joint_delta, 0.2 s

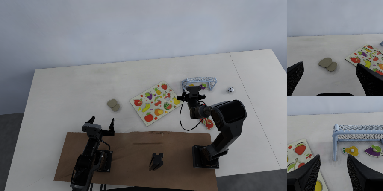R joints 17 100 -23 21 -44 -6, 371 -243 101, 86 0 -51, 0 -100 0, 46. L joints -6 1 0 4 21 -5, 181 253 165, 94 -18 -30, -19 -98 1, 100. Camera -98 40 976, 46 -1 -89, -3 -100 -1

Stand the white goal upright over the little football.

R497504495494493501499
